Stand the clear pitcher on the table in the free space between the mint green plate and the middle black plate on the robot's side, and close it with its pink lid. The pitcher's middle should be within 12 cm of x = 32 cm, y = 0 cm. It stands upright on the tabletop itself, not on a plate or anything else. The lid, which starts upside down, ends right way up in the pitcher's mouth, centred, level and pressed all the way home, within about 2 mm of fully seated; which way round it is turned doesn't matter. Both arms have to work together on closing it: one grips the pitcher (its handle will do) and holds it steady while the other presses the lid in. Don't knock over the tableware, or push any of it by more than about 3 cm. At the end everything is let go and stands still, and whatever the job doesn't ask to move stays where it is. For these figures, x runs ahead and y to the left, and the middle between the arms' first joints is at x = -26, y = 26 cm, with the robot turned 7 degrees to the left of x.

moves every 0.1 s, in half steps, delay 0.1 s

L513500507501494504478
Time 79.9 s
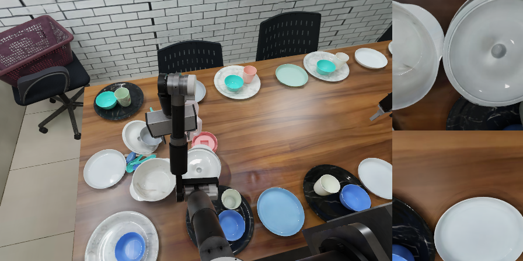C558 R691671374498600504598501520082e724672338 L486669347503600503598496519082e495668299

L526506514503488508478
L548508525506480514492
L565508533509472520500
L583510544512466525500
L593512551515462528500
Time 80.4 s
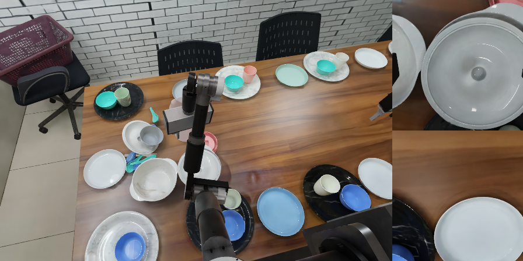C558 R691671374498600504598501520082e724672338 L501669357483598512589510545060e507669300

L593520554513462530500
L584526557513462530500
L572536561515460531500
L563544561515460531500e540482519
L547546555510466527500e523476522
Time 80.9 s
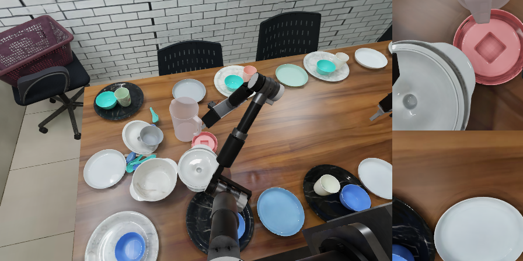C558 R691671374498600504598501520082e724672338 L521677373453587513562522576060e521667304

L532542550507472524500
L520532537506478517500
L514524522504486510500
L506514508500492506500e490488513
L500508500e482492510
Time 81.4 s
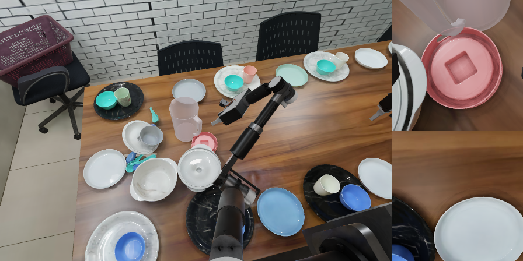C558 R691671374498600504598501520082e724672338 L526683380443582510548524584060e526663307

L494502500
L497504497
L497504497
L499504499
hold
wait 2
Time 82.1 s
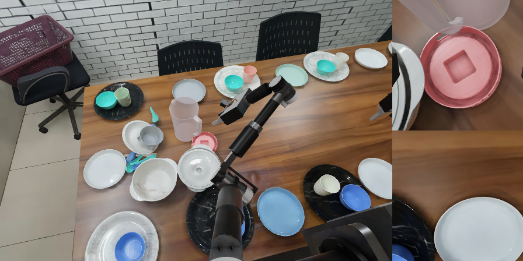C558 R691671374498600504598501520082e724672338 L526683381442581510548524585060e524663308

hold
L499514507503502494464
L499528513504502487464
L499550521505502477487
L499566530507502467500e456516488
L495580534507502462500e442520482
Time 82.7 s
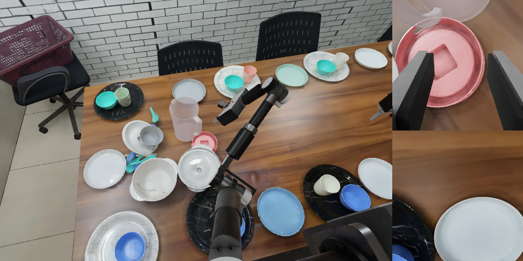C558 R691671374498600504598501520082e724672338 L526695387460590515553510584025e520666304

L489584540509502462500
L490580521507500470500
L489574503503500480500
L487568490501500490500e461526468
L484564479e459524468
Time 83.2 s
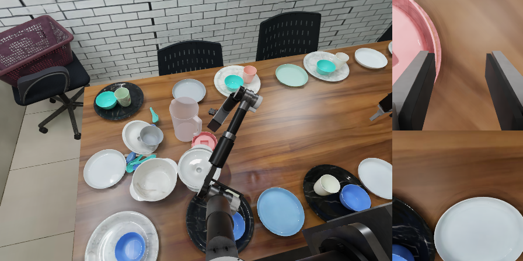C558 R691671374498600504598501520082e724672338 L524714390479596519554495584024e511673298

L483552480
L488540483
L494520492
L499506496
hold
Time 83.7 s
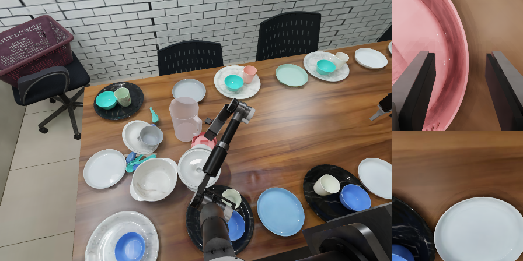C558 R691671374498600504598501520082e724672338 L522721387479596519554495584024e507676294

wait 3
L501510504
L504522507
L503524503
L501520501
Re517494503 L500510500501500499476
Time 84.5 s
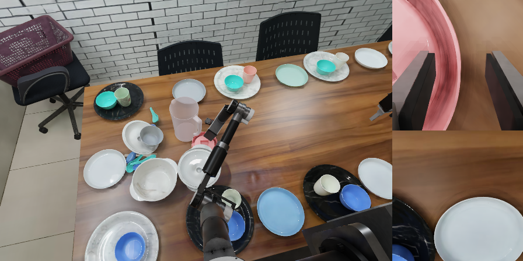C558 R691671374497600504598502520082e724672338 L522725388479596520554495584014e507676294

Re517494503 L501504499501500499476e487500499
L501502499e490498502
hold
hold
hold
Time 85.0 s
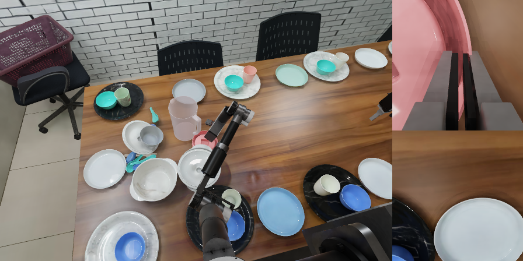C558 R691671374498600504598501520082e725672338 L523725388480596520554494584002e507676294

L513494504
L526488508
R490500504499500507500 L545482514
R479500507497500514500 L561478520
R465500513496500524500e500502497 L571462525e530466543
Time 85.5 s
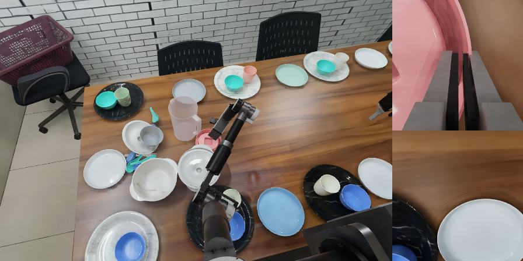C558 R688671376490599503598509520082e723672337 L533722391480596520554494584002e512672299

R451500516495500531500e494506494 L572446523e528456549
R441500521492500537500 L567416523
R428500525491500544500 L564396520501504499498
R424500526492498548500 L567392515514516489498
R423498525491498550500 L568396508524526481498e472496503
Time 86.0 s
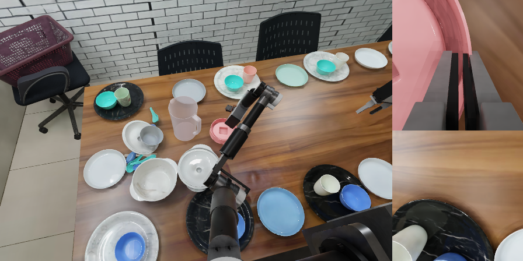C558 R672671382457590498589542519082e717675335 L549700396484596525558488581002e516666305

R423498525491500550500 L559418494531534474498e439522480
R423498525491500550500 L546434487536540471498
R423500525491498550500 L542444480538542470499
R423498525491498550500 L545446480536542468499
R423498525491498550500 L544444478536542468499
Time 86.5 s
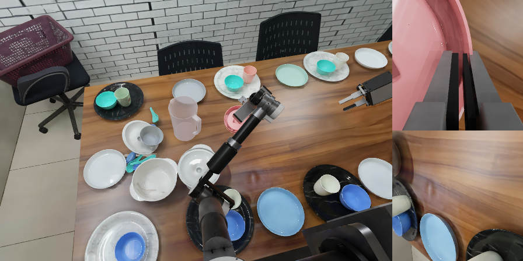C558 R650670390419558490556582514082e703680328 L566679392529579555574446540002e503674295

R424498526491498550500 L542444480536542468499
R424498526488500550500 L542444480536542468499
R423496525488500550500 L541444478536540468499
R423496525491498550500 L541444478535540470499
R424496526491498550500 L542444480535540470499
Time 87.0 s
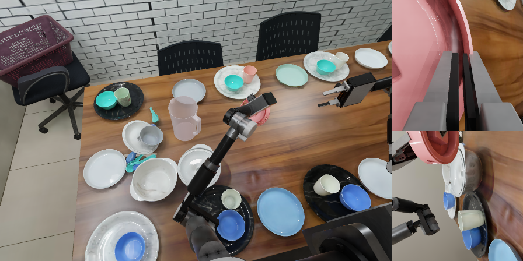C558 R630669397402514486513599507082e689680324 L579663386571543556559420487002e491680282

R427496526492500548500 L541444481536540468499
R428496525491500547500 L541444481535540470499
R439496522492498540500 L532454484529534476499
R451494519493498533500 L528456488525530477499
R465494513495500523500 L521468493520522483499
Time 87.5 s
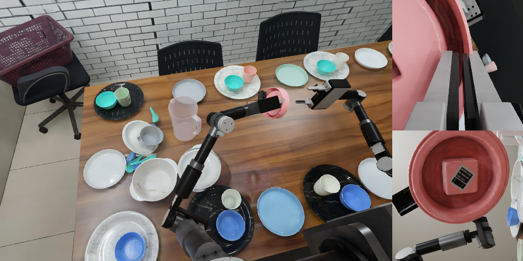C558 R615669403403480486479598501082e681678325 L588651381592511537529418451002e485680279

R475498509496500516500 L514478497513514487499
R489498506500500508500 L507490498506506494499
R497498500 L501496501
hold
hold
